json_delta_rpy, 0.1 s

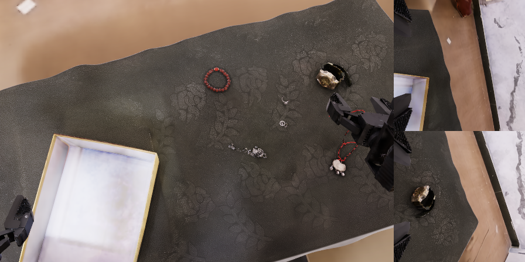R 410 -430 141, 79 -14 -60, -31 -93 -20, 82. L 376 334 297, 79 -21 -58, -28 -96 -4, 82. Camera 163 13 1165, 25 -7 -97, -28 -96 0

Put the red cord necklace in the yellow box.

{"right": {"position": {"x": -14.4, "y": 5.1, "z": -11.4}, "rotation": {"roll": 1.0, "pitch": 3.3, "yaw": -2.1}}}
